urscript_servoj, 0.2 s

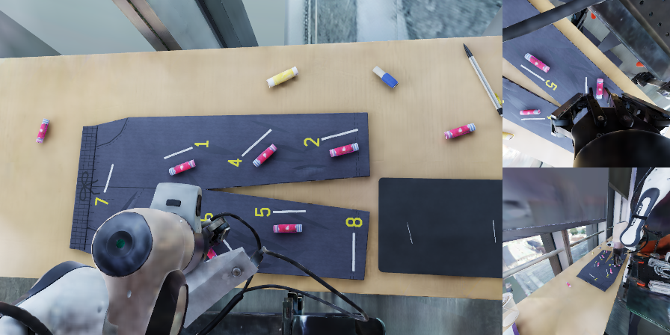R joints 18 23 -11 -144 15 166 -48, 453 35 26, 1 0 -100, -66 75 0, 27. Camera 454 -191 850, 17 18 -97, 5 -98 -17
servoj([0.3105, 0.3936, -0.1853, -2.5112, 0.2612, 2.9049, -0.8331])
rq_move(173)

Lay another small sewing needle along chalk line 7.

servoj([0.3230, 0.3066, -0.2607, -2.5329, 0.2160, 2.8313, -0.8189])
